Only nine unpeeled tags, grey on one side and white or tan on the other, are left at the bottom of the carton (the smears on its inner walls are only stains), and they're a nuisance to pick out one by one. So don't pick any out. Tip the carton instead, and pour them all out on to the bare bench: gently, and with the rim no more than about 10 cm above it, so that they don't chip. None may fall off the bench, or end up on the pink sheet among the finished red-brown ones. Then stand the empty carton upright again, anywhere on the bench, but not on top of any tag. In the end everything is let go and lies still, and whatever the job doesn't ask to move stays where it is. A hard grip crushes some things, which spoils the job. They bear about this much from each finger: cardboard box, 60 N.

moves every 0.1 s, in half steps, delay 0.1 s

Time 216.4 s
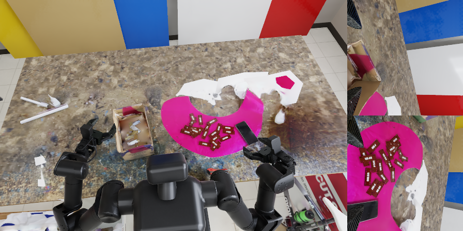C560 R596771361463559572589499546094e591781264 L405763396525530592596506472095e382777266

L531504525497488488500e485488523
L527510521494488490500e485486523
L521514517492488490500e485486521
L518520511488486489500e485486521
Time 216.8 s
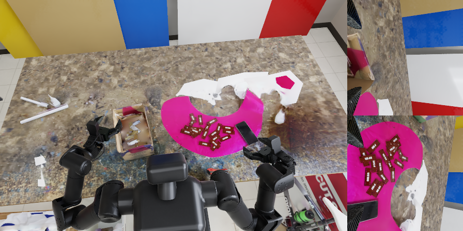C560 R596771361463559572589499546094e591781264 L411764401519531593598498481095e379775270

L512526505486484491500e487486519
L508530500486484493500e487486517
L506534496484486495500e487486515
L502538490482486495500e487486517
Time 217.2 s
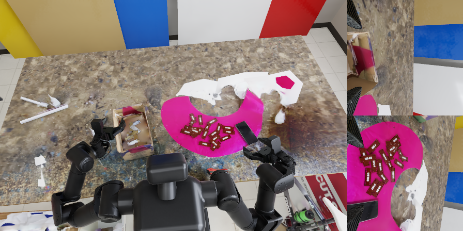C560 R596771361463559572589499546094e591781264 L412769401510539592599491493095e376772274

L497538486480484497500e489486516
L495542482480484499500e489486516
L493538482480486499500e489486514
L493540476478488499500e491486514
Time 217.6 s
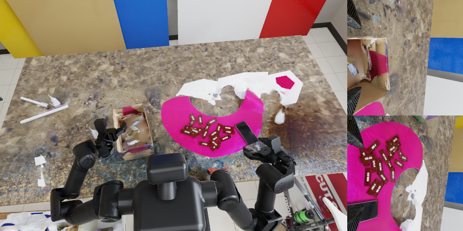C560 R596771361463559572589499546094e591781264 L411778398500551586599489506095e374769276

L489536475480488501500e491488512
L489534475482488503500e492488510
L489532475482488503500e494490510
L489528475484490503500e494490508
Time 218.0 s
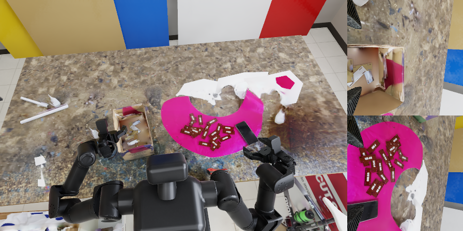C560 R596771361463559572589499546094e591781264 L409785393492563577598492517095e372767278

L489522477486492503500e496492506
L491520480488494503500e496494504
L493514484490496502500e496494504
L495510488492496502500e498496504
